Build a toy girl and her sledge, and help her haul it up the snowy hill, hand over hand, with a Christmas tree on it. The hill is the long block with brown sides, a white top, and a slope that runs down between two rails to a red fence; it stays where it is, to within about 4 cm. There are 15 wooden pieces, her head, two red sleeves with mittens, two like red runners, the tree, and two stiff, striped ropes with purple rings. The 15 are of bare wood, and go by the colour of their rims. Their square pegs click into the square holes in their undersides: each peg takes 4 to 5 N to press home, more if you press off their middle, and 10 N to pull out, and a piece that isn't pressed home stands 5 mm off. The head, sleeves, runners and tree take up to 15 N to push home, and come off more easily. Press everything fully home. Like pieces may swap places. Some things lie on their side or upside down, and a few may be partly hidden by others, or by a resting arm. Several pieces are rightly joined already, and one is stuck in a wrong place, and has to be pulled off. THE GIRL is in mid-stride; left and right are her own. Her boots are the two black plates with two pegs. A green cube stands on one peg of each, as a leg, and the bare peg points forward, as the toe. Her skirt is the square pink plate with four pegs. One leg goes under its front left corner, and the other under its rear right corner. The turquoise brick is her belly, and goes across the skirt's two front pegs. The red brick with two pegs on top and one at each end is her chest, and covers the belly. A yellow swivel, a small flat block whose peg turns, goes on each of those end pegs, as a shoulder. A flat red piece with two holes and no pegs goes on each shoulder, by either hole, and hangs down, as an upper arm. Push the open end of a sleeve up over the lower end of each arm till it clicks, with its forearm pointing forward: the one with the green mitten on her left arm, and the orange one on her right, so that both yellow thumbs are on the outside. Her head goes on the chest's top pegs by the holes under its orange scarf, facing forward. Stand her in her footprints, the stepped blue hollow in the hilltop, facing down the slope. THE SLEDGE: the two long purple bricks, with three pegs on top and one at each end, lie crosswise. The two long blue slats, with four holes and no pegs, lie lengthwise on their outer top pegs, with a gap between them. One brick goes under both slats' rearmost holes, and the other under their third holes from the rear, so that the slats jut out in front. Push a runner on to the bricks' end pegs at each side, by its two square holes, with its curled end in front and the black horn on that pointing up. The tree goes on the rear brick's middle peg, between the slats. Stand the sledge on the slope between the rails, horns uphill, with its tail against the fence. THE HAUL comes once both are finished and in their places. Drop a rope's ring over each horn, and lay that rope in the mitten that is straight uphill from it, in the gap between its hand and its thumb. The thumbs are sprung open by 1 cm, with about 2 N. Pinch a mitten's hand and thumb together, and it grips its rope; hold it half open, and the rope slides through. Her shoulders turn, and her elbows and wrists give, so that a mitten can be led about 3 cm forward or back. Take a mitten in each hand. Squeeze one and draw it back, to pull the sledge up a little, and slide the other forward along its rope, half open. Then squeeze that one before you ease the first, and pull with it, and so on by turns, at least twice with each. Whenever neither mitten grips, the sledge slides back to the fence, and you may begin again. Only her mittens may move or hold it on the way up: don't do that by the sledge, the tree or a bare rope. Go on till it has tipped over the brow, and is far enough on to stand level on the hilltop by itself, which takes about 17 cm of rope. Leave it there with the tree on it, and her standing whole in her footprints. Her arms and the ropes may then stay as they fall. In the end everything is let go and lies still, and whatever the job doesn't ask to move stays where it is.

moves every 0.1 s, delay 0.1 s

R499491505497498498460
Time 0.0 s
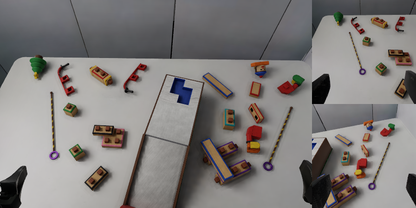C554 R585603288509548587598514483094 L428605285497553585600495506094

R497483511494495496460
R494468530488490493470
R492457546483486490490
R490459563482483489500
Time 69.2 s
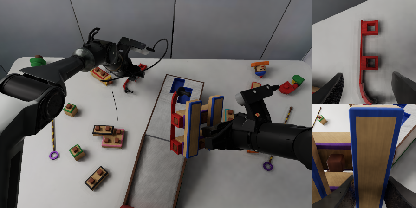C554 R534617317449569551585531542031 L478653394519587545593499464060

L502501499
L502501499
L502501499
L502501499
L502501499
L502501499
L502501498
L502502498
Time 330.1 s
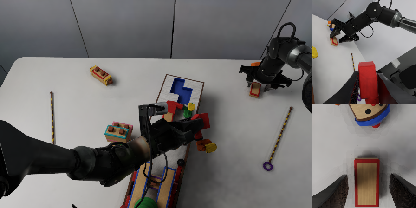C554 R596662386510597521592499460051 L528618322585512552539419456021

R499505508503499499500
R500502507
R500501507
R499500506
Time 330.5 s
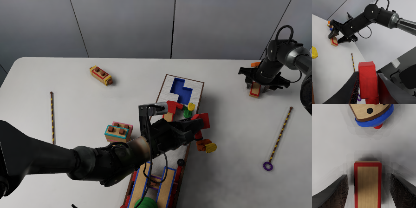C554 R596664387510597522592499460051 L528618322585512552539419456021

R499501506
R499501506
R499501506
R499501505
R499501505
R499501505
R499501505
R499501505
R499501505
R500501504
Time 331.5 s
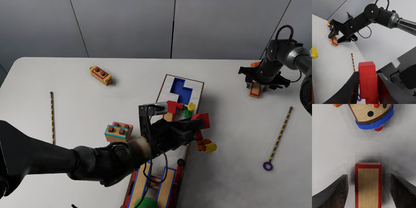C554 R596664387510597522592500460051 L528618322585512552539419456021

R500501502
hold
hold
R499500500500500500467
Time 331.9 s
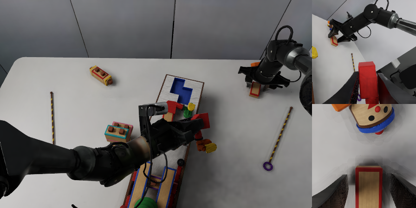C554 R596664388511597524592500460051 L528618322585512552539419456021

R499501500500500500467
R500501500500500500481
R500501500500500500489
R500500500500500500489
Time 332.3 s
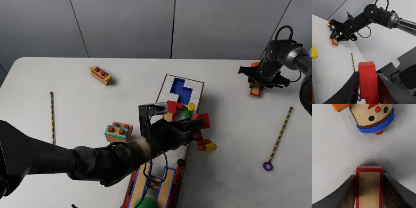C554 R596664388511597524592500460030 L528618322585512552539419456021

R500500500500500500489
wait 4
R500494500 L498498502501498501490
R500488500 L497496504502497503490
R488467497502503503490 L493492506505494506490
R476448493505506505490 L491488507506493508490
R457438486509511510490 L489484506507492509490
R442440479512514514490 L489483505506492509490
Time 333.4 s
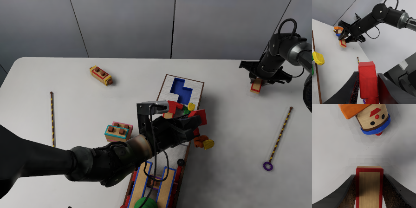C554 R593654388510596527590502457030 L526617324580515558547424454021

R435450470512516519490 L489484502505493510490
R434455466513517521490 L489485500503494510490
R437459460512518523490 L490487498502496510490
R439460455512518525490 L490488496501497509490
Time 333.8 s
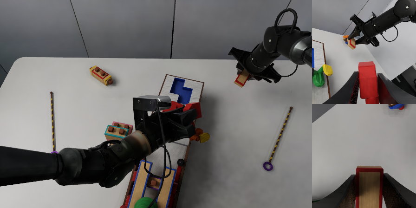C554 R573638379500592539580524444030 L523612326574519564558433454021

R444464449511518527490 L492489493501499509490
R447467444510519529490 L494489491500500509490
R452471437507519532490 L497490489499501508490
R455474432505519534490 L500490488499502508490
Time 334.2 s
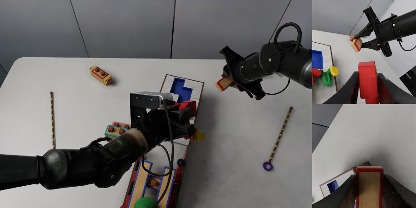C554 R555627362486584552557550435030 L520609324571525566565440454021

R464481431503518535490 L507495493499502505490
R471486432501517535490 L514499499499502503490
R482491448500513528490 L514501502
R488494464500510521490 L512505502
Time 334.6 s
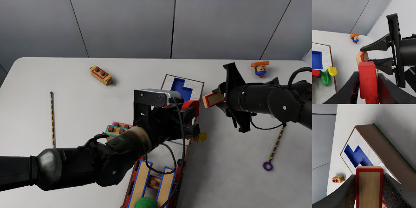C554 R543621340469574560523567429030 L522607324570528566567443453021

R494496482500505512490 L507506500
R496497492500503506490 L504505498
R499498499501500501490 L502503498
R501498502501500500490 L502502497
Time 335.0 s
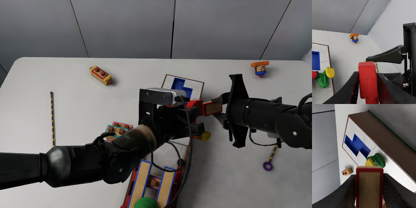C554 R541620334464570562509569428030 L524608324570529566568443453021

R501498502 L502502497
R500498501 L502502497
L502502497
L502502497
